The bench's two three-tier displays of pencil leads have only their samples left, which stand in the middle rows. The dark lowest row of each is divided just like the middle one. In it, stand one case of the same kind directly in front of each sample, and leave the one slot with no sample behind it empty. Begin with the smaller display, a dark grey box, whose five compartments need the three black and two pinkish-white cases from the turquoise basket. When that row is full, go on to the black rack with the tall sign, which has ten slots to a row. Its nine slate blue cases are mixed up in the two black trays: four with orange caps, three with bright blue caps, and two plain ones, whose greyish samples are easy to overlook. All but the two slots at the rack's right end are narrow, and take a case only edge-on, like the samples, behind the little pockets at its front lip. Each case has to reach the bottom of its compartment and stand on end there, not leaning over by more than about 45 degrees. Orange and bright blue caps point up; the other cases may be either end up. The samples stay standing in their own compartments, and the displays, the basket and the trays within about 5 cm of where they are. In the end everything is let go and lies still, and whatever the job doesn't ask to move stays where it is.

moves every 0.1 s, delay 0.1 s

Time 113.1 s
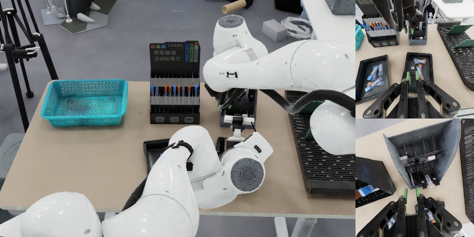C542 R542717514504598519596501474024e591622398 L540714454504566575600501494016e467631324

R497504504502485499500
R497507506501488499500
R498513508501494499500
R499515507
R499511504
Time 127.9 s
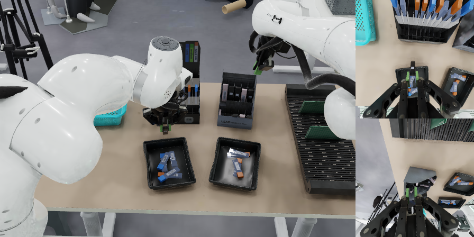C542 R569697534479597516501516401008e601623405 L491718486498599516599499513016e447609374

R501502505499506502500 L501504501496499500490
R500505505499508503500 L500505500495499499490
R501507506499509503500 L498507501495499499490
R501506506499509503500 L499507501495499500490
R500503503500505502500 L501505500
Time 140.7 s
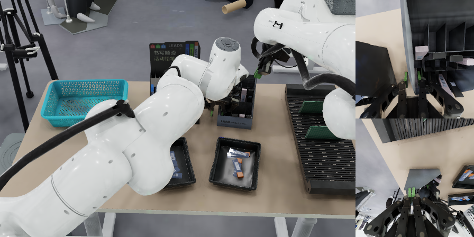C542 R570703536476595519482514403000e601623406 L536736522501597524599503485027e476653404

R500507500 L497500499
R500507500 L497500500
R500507500 L498500500
R501507500
R501507500
R501509500
R501511500 L498500500
R501512500
R501514500 L498500500
R501514500 L498498500
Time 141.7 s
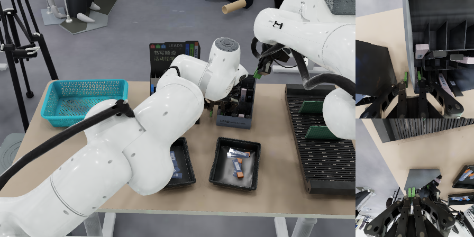C542 R570703536476595519482514403000e601623406 L535736522500597524599503485027e476652404

R501514500 L498496500499500501500
R501514500 L498495500498500501500
R501514499 L499494500
R502514499 L501494502498500500500
R502514499 L502494502
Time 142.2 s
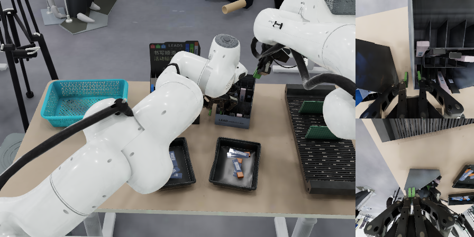C542 R570703536476595519482515403000e601623406 L534735522499598522599504485027e476652405

R502514499 L502493502498500500500
R502514499 L502495502
R502514499 L503496501498500499500
R502514499 L504495501
R502514499 L504496501
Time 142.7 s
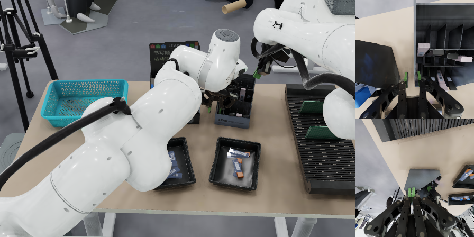C542 R570703536476595519482515403000e601623406 L534732522499598519599504485027e475653406

R502514499 L505499501
R502514499 L505501499
R502514499 L504500500
R502514499 L504499501
R502514499 L504499501
R502514499 L503500500
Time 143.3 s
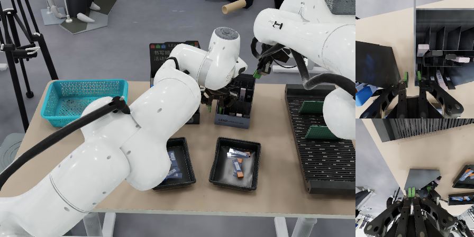C542 R570703536476595519482515403000e601623406 L534731522499598518599504485027e474653407

R502514499
R502514499
R502514499
R502514499
R502510499
R502506499
R502502499
R502499499
R501491501497500505523
R499483504496501511523
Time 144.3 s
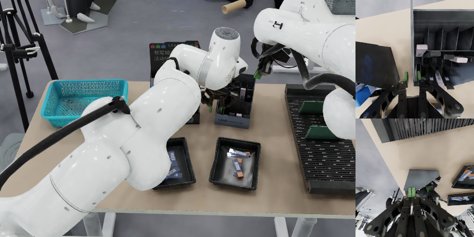C542 R570703536475595518482514403001e602624407 L535731522500598518599503485027e474653407

R495488512496500514520
R489501517496500513512
R482512520496500513500
R485511518496500512500
R491508510498500507500
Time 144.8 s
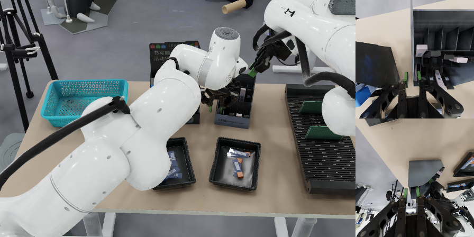C542 R565703542455589512478502402023e605630414 L535731522500598518599503485027e474653407

R493510505
R492509501
R495507501
R498506502
R496506502
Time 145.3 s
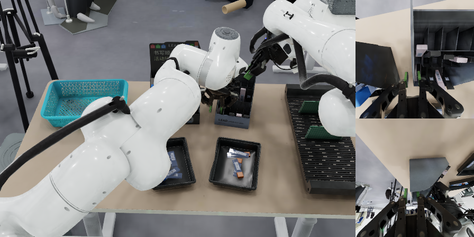C542 R563708544452587510478500402023e605635418 L535731522500598518599503485027e474653407

R497504502
R497503502
R496503501
R495506502
R496504502
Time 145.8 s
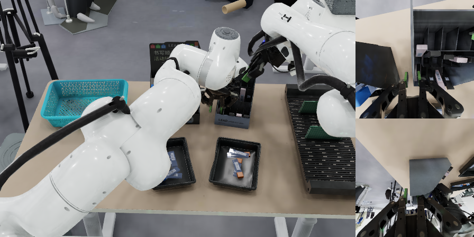C542 R561711544452587510478500402023e605636419 L535731522500598518599503485027e474653407

R498500502500500501477
R499498501500500501477
R500498500500500500480
R500499500500500500489
hold
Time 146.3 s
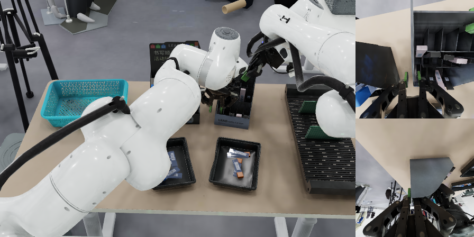C542 R561712544451587511478500402003e604636419 L535731522500598518599503485027e474653407

hold
hold
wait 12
L501499501501502501500
L502499502502504501500
L503499502503503501500
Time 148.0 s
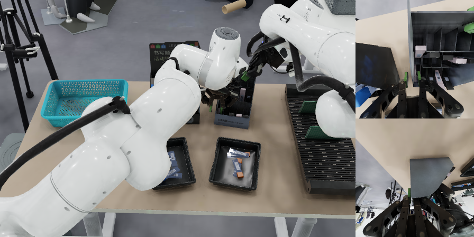C542 R561712544451587511478500402003e604636419 L535731522500598519598504483027e474653407

R500500500500499500497 L502500500
R500500499500498500497 L502500497
R501500499500497500497 L501499496501499501500
R502501498500497500497 L502498495501498501500
R502501498500496500497 L503499494501497501500
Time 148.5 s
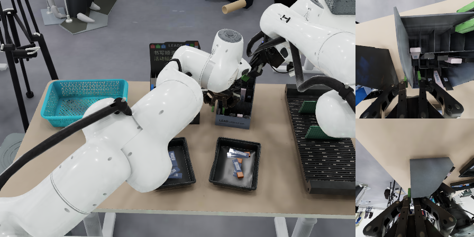C542 R561712544451587509480500402003e604637419 L537731522500598522598505482027e475653406

R501500497500496500497 L503499494501497501500
R501500497500496500497 L502499494501496501500
R501500498500496500497 L502499495500496501500
R501500498500496500497 L501499495
L500500497500498501500
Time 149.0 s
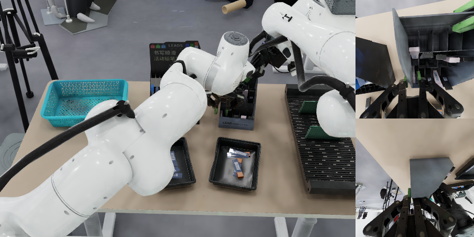C542 R561712543450587506487500401003e605637420 L539731519498598522599505487027e477653404

R500500499
hold
hold
L498499499
hold
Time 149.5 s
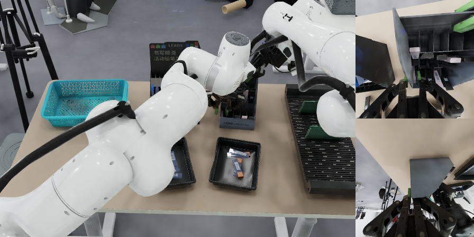C542 R561712542450587506488499401003e605637420 L539731519497597522599505489027e477653404

hold
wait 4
L499501500
L498503500
L499506500
L500507500
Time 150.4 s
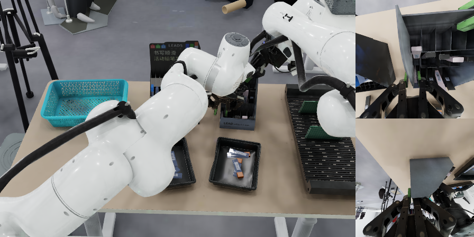C542 R561712542450587505488500401003e605637420 L538732519497597522599506489027e477653403

L501507500
L500508501
L501508501
L501509500
L500505500
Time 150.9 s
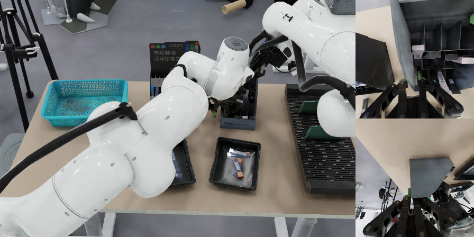C542 R561711542450587506488500401003e606637420 L538735519496597522599506489027e477653403

L499502501
L498500500
L497500500
L496500501
L496500501
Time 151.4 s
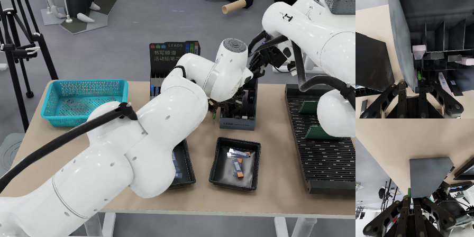C542 R561712542450587505488499401003e605637420 L537736519497597523599506489027e477653403

L497500500
L498501500
L498501500
hold
hold
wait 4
